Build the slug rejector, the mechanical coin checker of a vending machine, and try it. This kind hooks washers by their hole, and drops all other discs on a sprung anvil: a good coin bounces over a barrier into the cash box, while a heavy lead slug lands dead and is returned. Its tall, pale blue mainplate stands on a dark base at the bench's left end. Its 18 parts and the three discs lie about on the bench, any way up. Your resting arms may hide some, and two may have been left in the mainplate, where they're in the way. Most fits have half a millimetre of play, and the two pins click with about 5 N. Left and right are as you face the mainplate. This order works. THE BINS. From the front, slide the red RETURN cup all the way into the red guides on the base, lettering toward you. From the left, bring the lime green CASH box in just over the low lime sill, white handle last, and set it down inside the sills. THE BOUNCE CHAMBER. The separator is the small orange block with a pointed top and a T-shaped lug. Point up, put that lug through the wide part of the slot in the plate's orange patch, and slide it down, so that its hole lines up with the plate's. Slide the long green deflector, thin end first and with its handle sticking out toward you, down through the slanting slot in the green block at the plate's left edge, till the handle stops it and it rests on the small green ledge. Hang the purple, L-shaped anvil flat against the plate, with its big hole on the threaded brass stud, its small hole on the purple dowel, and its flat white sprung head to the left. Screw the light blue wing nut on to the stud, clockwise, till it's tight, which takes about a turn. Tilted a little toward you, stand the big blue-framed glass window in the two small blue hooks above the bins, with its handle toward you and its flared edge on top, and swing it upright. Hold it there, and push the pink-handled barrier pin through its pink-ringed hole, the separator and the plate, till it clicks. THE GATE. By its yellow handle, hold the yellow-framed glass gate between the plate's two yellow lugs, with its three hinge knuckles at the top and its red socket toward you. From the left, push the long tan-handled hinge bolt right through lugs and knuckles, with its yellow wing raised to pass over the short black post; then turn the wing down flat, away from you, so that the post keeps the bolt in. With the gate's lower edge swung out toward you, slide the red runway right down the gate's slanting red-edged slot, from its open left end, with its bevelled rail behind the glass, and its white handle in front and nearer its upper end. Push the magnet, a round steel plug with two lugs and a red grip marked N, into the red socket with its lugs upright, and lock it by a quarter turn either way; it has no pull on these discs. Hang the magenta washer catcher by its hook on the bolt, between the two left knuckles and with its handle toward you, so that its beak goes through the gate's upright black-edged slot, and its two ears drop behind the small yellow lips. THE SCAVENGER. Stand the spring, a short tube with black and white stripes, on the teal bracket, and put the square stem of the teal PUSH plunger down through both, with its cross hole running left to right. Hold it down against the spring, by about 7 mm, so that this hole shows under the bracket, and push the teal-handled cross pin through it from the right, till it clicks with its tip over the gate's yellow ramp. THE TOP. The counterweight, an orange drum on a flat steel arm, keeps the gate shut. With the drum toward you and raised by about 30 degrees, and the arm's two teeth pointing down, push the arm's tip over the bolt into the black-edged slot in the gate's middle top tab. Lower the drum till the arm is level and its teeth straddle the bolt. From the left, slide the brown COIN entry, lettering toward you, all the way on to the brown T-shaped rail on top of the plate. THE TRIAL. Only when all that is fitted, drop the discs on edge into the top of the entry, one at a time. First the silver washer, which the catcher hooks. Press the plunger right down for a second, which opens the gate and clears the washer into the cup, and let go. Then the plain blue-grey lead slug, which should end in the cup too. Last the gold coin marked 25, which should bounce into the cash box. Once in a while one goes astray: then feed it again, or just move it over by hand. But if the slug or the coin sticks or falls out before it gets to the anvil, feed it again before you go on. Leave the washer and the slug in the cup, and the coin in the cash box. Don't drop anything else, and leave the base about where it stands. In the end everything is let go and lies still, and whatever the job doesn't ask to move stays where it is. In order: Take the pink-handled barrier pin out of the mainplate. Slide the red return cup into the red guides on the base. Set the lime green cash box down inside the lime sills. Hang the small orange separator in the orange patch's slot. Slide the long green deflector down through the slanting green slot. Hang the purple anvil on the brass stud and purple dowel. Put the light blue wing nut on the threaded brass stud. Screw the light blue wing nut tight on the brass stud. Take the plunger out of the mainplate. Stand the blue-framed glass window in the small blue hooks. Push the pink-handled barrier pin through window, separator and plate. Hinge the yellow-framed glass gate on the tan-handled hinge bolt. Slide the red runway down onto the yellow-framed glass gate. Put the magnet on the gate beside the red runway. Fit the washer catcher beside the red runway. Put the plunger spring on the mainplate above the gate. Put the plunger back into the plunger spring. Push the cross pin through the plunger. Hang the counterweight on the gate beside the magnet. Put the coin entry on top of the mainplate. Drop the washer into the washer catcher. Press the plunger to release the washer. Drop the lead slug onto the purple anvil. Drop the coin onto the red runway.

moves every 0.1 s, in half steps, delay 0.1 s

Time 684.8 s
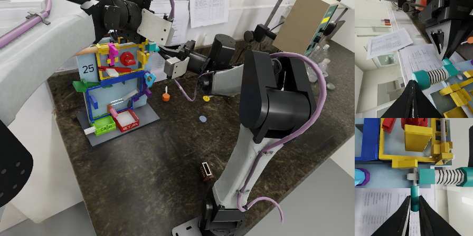C548 R502584391407501537499400500012 L496561385544535583484594469000

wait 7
R504496502 L500496500
R505494503499502502490 L501494498
R505494503 L499486497
R505494503 L499480497
R505494503 L499476497
R505494503 L499470497
R505494503 L499468497
R500496500 L499466497
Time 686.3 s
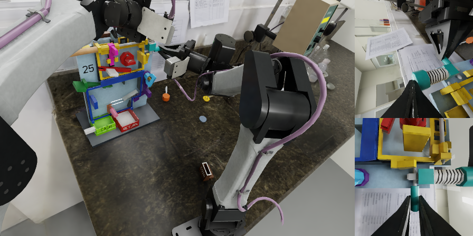C548 R502583391407501537499400500012 L496561385544537582483593467000

R494498495500498500490 L499464497
R489500490 L499462497
R486500487500496500490 L499460497507500499500
R484500486 L499458497508500497500
